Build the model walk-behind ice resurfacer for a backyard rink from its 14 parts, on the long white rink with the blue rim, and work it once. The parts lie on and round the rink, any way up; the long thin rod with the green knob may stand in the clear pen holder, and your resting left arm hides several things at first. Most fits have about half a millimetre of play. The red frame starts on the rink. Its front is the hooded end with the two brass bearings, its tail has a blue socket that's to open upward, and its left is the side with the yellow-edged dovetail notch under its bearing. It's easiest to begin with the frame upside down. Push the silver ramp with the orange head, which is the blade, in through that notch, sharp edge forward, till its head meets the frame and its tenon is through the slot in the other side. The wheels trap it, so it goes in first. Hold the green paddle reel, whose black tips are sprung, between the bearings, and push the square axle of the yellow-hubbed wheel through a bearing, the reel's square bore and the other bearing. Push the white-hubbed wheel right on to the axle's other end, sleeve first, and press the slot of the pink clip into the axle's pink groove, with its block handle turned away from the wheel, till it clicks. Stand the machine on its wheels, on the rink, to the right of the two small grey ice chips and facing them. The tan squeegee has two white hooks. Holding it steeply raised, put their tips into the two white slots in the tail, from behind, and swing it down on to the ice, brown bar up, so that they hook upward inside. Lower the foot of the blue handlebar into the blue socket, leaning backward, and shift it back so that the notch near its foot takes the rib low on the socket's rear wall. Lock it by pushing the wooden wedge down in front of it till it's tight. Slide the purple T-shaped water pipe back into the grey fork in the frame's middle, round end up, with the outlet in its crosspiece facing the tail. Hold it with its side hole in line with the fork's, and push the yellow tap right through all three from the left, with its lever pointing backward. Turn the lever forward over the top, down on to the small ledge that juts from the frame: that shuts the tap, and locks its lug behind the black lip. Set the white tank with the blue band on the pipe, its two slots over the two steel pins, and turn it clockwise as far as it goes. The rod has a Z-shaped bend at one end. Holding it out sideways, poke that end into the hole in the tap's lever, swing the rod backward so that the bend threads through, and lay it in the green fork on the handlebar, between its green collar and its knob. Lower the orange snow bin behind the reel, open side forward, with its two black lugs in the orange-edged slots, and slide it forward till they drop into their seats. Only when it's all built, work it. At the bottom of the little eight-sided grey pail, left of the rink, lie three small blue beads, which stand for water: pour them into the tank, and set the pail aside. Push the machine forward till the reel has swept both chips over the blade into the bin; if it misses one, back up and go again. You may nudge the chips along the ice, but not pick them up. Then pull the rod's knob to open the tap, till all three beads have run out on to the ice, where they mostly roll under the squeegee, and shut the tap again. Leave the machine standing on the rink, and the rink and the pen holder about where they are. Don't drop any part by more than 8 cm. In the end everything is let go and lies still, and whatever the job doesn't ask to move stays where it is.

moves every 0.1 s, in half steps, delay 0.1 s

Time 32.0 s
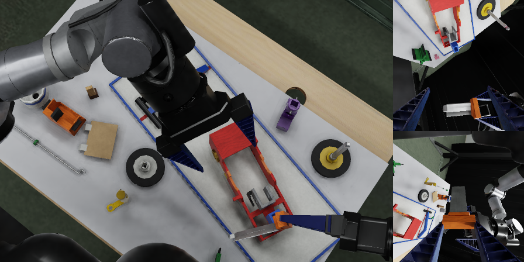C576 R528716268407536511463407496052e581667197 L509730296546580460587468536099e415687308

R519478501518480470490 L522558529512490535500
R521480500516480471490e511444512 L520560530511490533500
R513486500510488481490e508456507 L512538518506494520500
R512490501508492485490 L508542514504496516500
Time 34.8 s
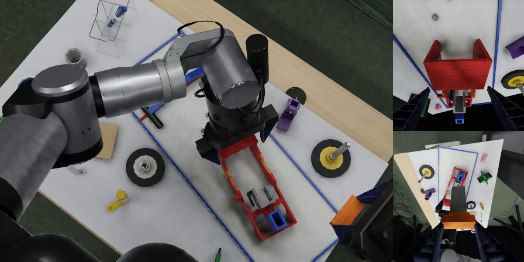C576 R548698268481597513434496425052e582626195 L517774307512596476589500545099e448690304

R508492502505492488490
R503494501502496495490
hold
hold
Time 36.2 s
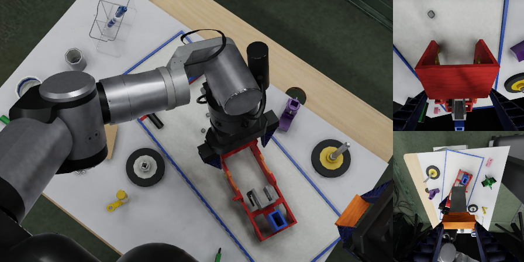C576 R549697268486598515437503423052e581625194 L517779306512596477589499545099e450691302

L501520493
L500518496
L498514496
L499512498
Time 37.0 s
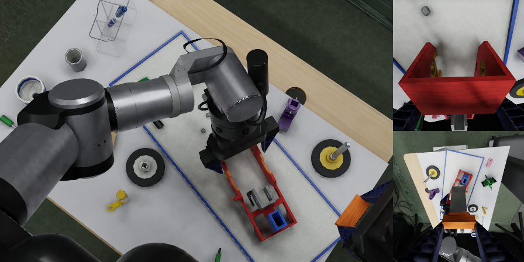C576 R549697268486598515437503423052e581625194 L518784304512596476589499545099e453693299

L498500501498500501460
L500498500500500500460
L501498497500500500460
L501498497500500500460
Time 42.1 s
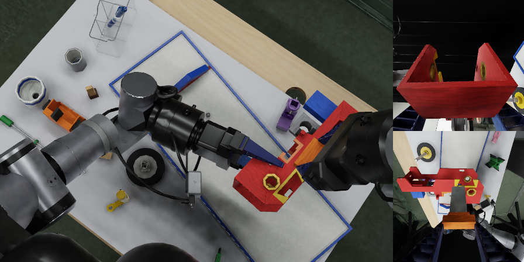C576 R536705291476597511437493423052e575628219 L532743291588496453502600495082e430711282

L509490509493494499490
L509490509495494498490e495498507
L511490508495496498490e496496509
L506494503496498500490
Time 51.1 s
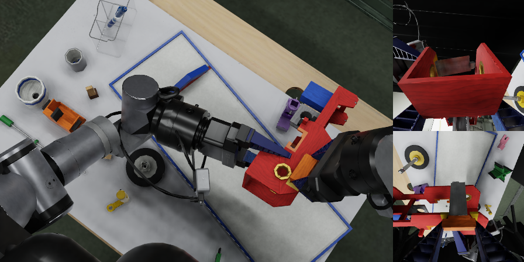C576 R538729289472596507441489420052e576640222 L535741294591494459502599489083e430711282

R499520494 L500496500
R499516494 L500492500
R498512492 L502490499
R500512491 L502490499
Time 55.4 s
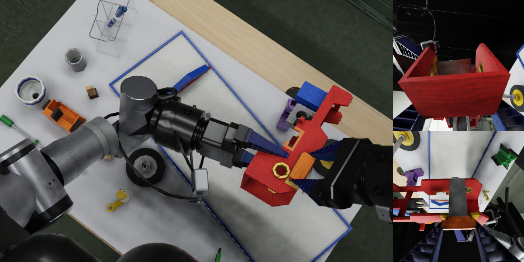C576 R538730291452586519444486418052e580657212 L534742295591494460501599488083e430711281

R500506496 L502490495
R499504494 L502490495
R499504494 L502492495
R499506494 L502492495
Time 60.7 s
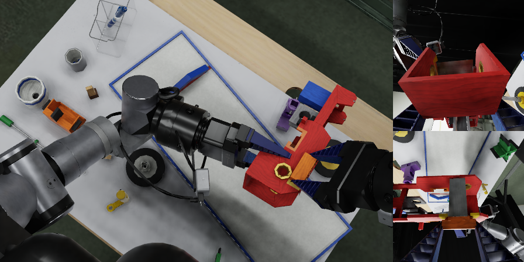C576 R537729290445580522445485418052e580663208 L535741294591493459503599488083e430711281

R500506500
R502504499
R501504497
R501504497
R501504497
R501504497
R501504497
R501504497502500499514
R501504497502500499511
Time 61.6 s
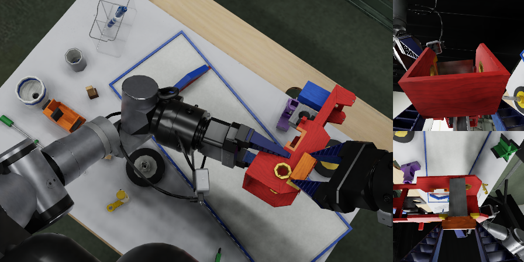C576 R537729290445580523444485418052e580663208 L535741294591493459502599488083e430711282

R500504500499500498508
R502504499
R504504498
R503506496
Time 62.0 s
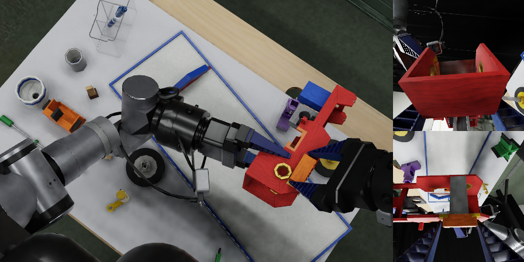C576 R537729290445580523444485418061e580663208 L535741294591493459503599488083e430711282

R502496499
R503488501
R502490499
R502496499 L498506501
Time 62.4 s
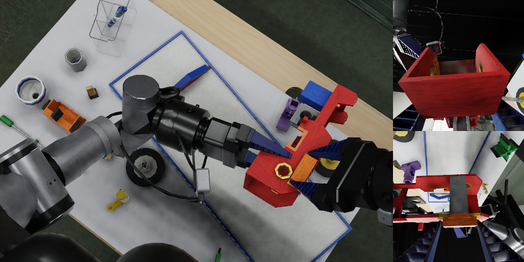C576 R537728290445581522444485418061e580662208 L535740294591492458503599488083e430711282

L498506501
L498506501
L498504501
L498504501
L498504501
L498504501
L498504501
L498506501
L498506501
L498506501
L498504501
L498504501
L498504501
L498504501
L498504501
L498504501
L498504501
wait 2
R517476493498508508500
R534452487492514515500
R533470494489520522468
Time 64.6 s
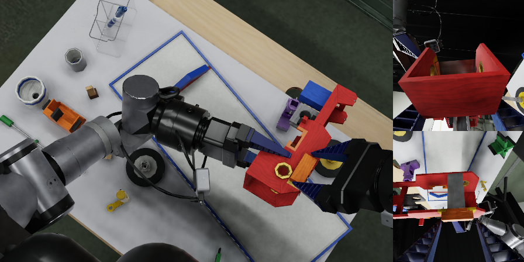C576 R539724289443579523443481420061e581662207 L535740294591492459503599488083e430711282

R516494500487524527468
R508508498486524528482
R506510499485524526500
R504512500486524528500
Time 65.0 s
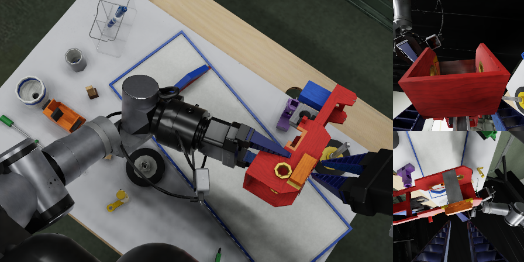C576 R542722289433569526436463433030e581664205 L535740294591492459503599488083e430711282

R506512499486524528500e492538489
R508514498486524528500
R507516501486524528500
R507520501484526529500
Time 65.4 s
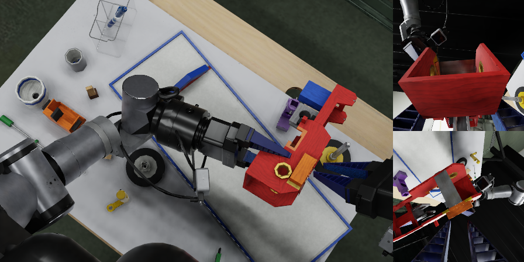C576 R543724289425558532435444449030e579670203 L535740294591492459503599488083e430711282

R506520499486526528500
R506522499486524528500
R507522501486524528500
R507526501486524528500
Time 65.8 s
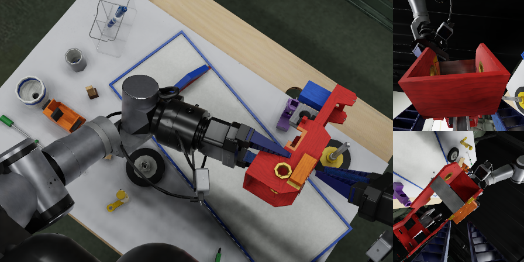C576 R544727289420545540441426467030e577676200 L535740294591492459503599488083e430711282

R507528501486526528500
R507530501486526528500
R508532498485524526500
R509534500485524526500
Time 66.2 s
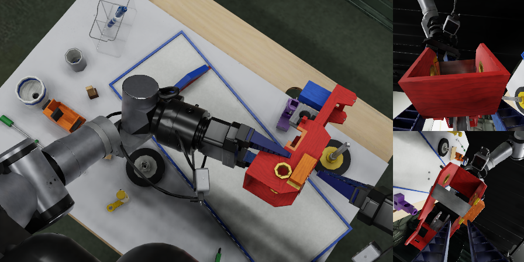C576 R545732289420533550454413485030e574682198 L535740294591492459503599488083e430711282

R507534501486524528500
R507538501486526528500
R509540500486526528500
R508538498485522526500
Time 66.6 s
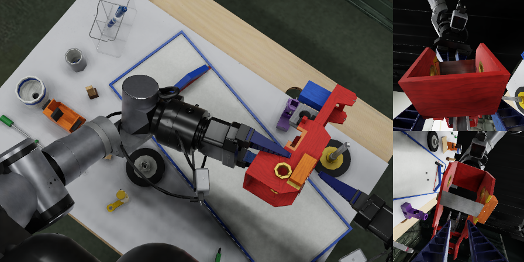C576 R547739290424523561471404501030e570689196 L535740294591492459503599488083e430711282

R506534499487520523500
R506528499492516518500
R504524498491512514500
R504518500495510512500
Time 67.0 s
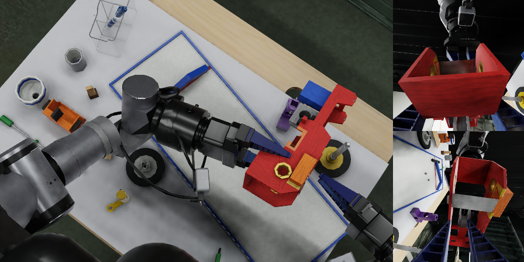C576 R548745289429517569487402511030e566694195 L535740294591492459503599488083e430711282

R503516501496510509500
R502516499494508510500
R504516498494508510500
R502516499496508509500
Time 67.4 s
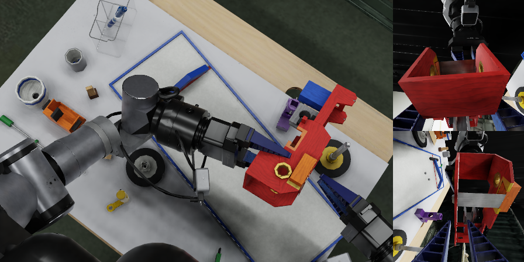C576 R548748290433515573495401516030e564696195 L535740294591492459503599488083e430711282

R501510497497506506500
R502504499
hold
hold
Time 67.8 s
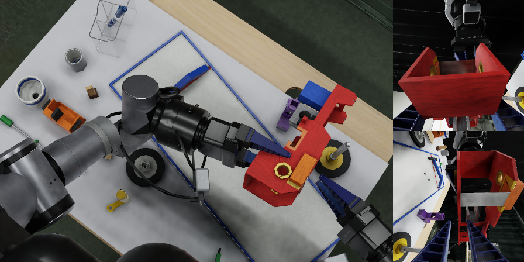C576 R548749290434514574498401517030e563697195 L535740294591492459503599488083e430711282

hold
R490504515
R479506525
R476504524
R480504518
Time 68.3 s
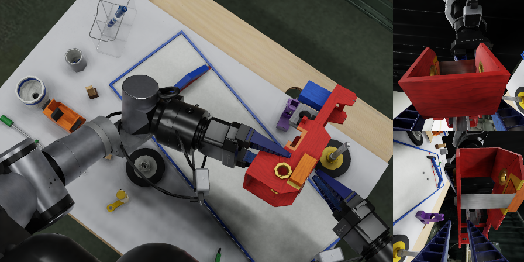C576 R546750293435514574499401517030e562697196 L535740294591492459503599488083e430711282

R483504516
R484504513
R486504512
R488506511
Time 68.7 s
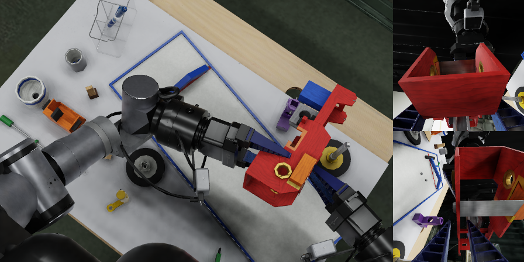C576 R543750296435514574499401517030e561698198 L535740294591492459503599488083e430711282

R488504511
R490504507
R493504504
R491502505
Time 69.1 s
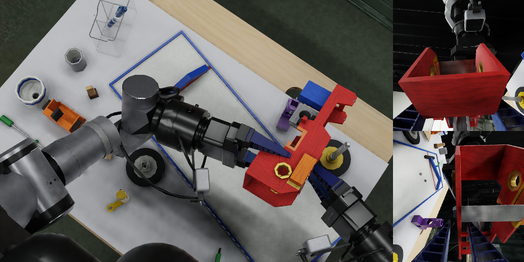C576 R542751298435514574499402517030e560699199 L535740294591492459503599488083e430711282

R493502504500498500469
R496502502500498500469
R497502499500500500484
hold
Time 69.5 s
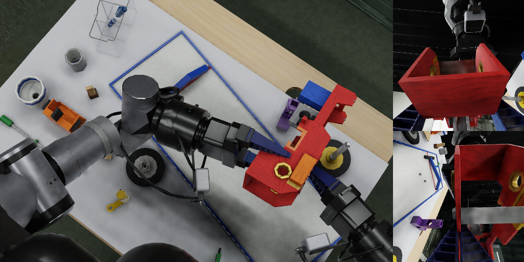C576 R541751298434514574499402517005e560699200 L535741294591493459503599488083e430711282

hold
hold
hold
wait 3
L502498499500500500517
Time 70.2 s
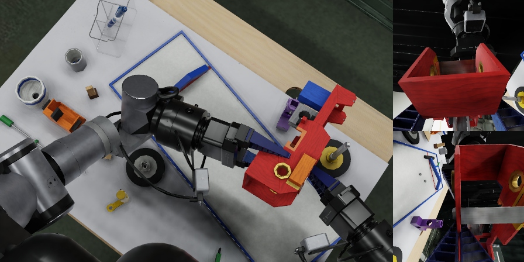C576 R541751298435514574499401517005e560699200 L535741294591493459503599488083e430711282

L502498499500500500517
L500500500500500500513
R501496502
R501496502
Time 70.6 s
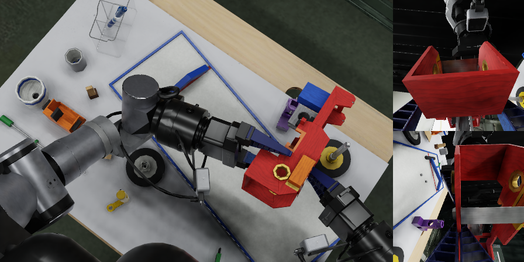C576 R541752298434514574499402518005e560699200 L535740294591492459503599488098e430711282

hold
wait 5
L473502512
L447504524
L434508533503498501500
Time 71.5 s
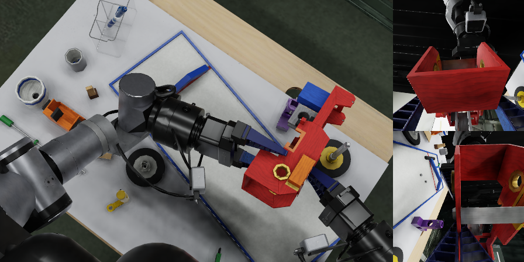C576 R541751298434514574499402517005e560699200 L531740295590492458503599488098e428710282

L458506520
L458504523512500498500
L444502527527502495500
L458504527519500497500
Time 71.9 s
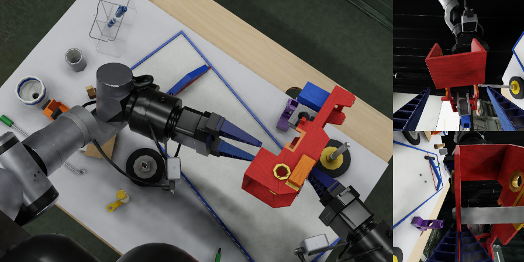C576 R541751298434514574499402517005e560699200 L519741302590495457505600499098e423709285

L468504517520500496505
L466502518533502494505
L461502521537502494500
L466500518536502492500
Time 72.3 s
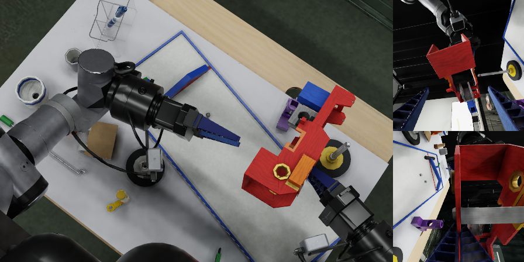C576 R541751298434514574499402517005e560699200 L513742305590500456508598517102e419707287

L471502513536504492500
L473502512537504494500
L474500511536504492500
L476500510536504492500
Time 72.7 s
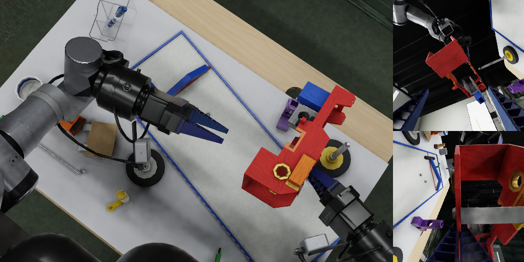C576 R541751298434514574499402517005e560699200 L507742308589507454515589543102e415706289

L479502507536504492500
L480502506536504492500
L482502505536504492500
L485500506536506492500
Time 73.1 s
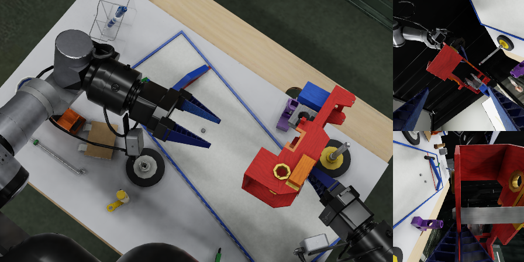C576 R541751298434514574499402517005e560699200 L503743309588514454522573565102e412705289

L487500505536506492500
L486500503536506490500
L485502501536506490500
L488502502536506492500
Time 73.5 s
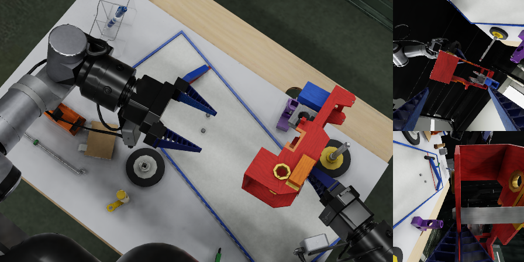C576 R541751298434514574499402517005e560699200 L500743310587520455529551581102e409704289

L489500501536508492500
L489500501536508492500
L489500501536508492500
L490500498536508490500
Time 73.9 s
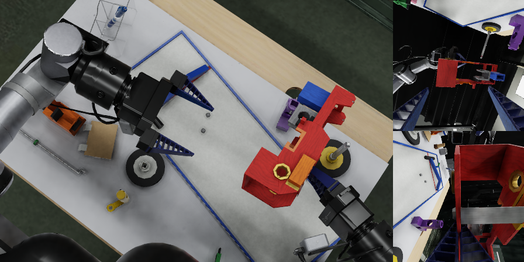C576 R541751298434514574499402517005e560699200 L497744310586527457537526589102e406704288

L490500498536508490500
L490502498535508493500
L493500499536510492500
L493500499536510490500
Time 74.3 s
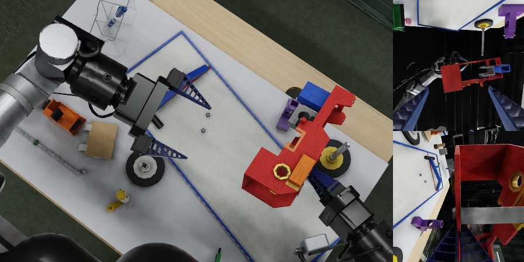C576 R541751298434514574499402517005e560699200 L496744309585533459544499590102e403703286

L491500500536510490500
L490502498535510493500
L493500499535510493500
L493500499536510492500
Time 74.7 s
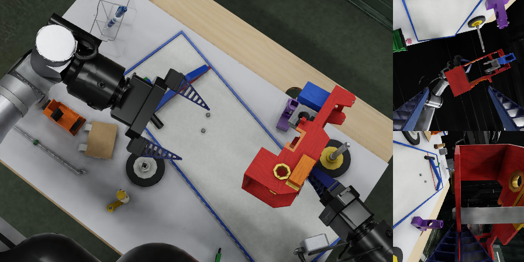C576 R541751298434514574499402517005e560699200 L494744309584538462550472582102e401703285

L493500499536512492500
L492500498534512491500
L493498499534512491500
L492500498535512493500
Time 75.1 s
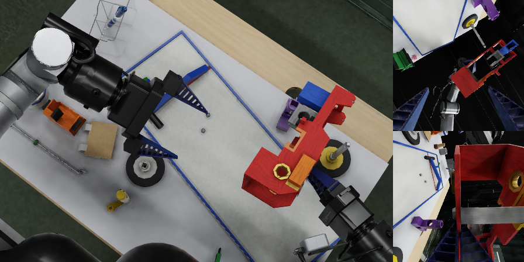C576 R541751298434514574499402517005e560699200 L492745309584542465554449567102e398703283

L493500499536512492500
L492500498536512492500
L492500498535512493500
L492500498535512493500
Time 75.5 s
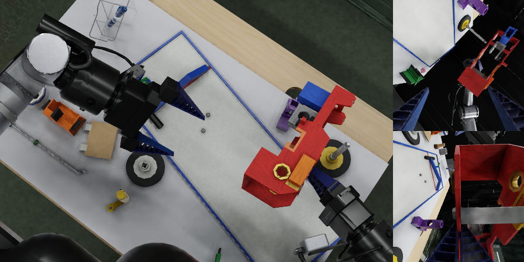C576 R541751298434514574499402517005e560699200 L491745308583546469555430546102e396703281

L493500499535514493500
L492500498535514493500
L493500499535514493500e493504483
L494500497533514494500
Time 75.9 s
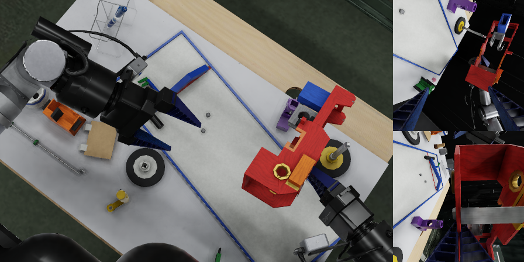C576 R541751298434514574499402517005e560699200 L489746308583549473555419520102e393702278

L495498496532514492500
L495498496535514493500
L495500496535514493500
L497498495535514493500
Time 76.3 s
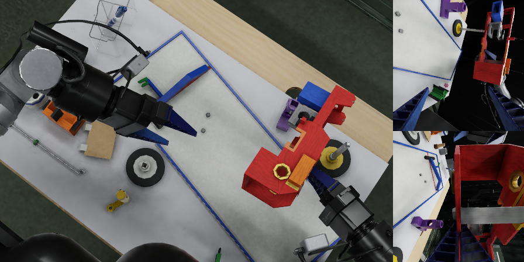C576 R541751298434514574499402517005e560699200 L488746307582552477551415492102e392703275

L497500495533514494500
L499498494533516494500
L499500494534516496500
L499500494534516496500
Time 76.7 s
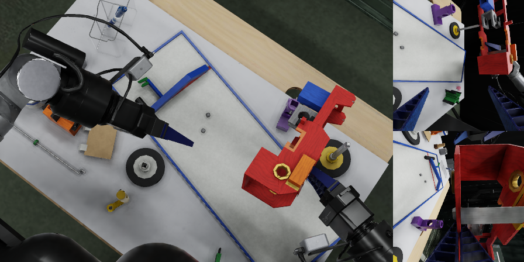C576 R541751298434514574499402517005e560699200 L487746306582554480545418465102e390703272

L500498491533516494500
L503500489533516494500
L505500488534516496500
L504500486534516496500
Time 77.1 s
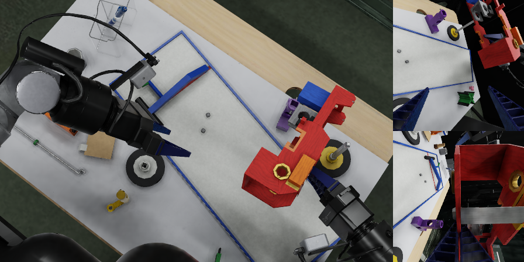C576 R541751298434514574499402517005e560699200 L487747305582555485537429440102e388702269

L506498486533516494500
L508500485533516494500
L511500483534516496500
L512498480532516496500
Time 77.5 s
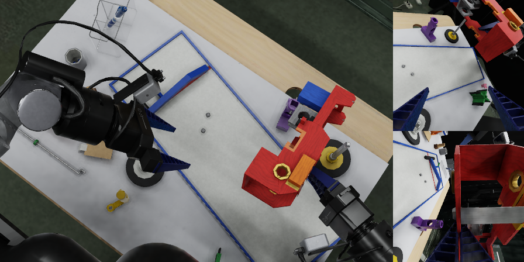C576 R541751298434514574499402517005e560699200 L488747303582556489526446420102e387702265

L516498478532518496500
L517500477535518497500
L519498476532516496500
L519496476525514496500
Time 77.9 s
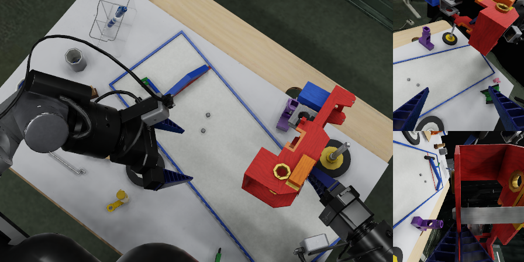C576 R541751298434514574499402517005e560699200 L491748299582557493514468406102e386703262

L515498481519510497500
L512498484515508499500
L510498488513506500500
L510496490512506498500
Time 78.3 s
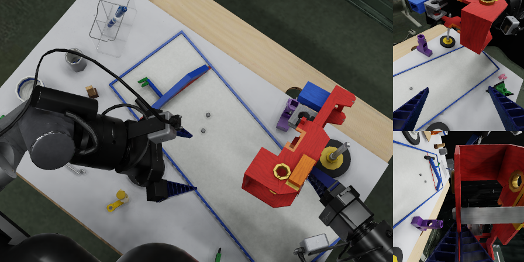C576 R541751298434514574499402517005e560699200 L493748296582557495507482402102e386703259

L510498488511506499500
L510498488511506499500
L510496488510506497500
L507498492
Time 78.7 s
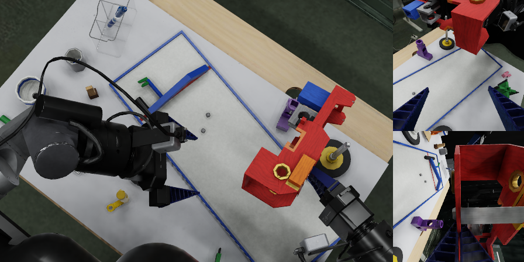C576 R541751298434514574499402517005e560699200 L495748295582557496502490401102e386703258

L503498496
hold
hold
R496490497497494486496
R494480494494488472496
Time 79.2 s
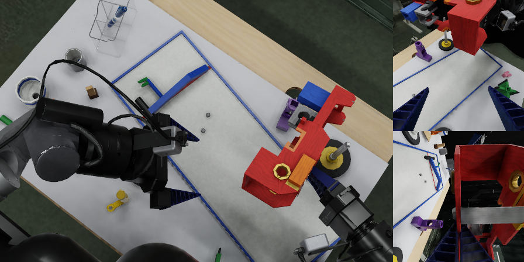C576 R541751298434516574497402518005e561698199 L496748294583556496502491400102e386703258

R488474490494484467496
R483478489494482467496
R486480491494484467496
R489486492494484467496
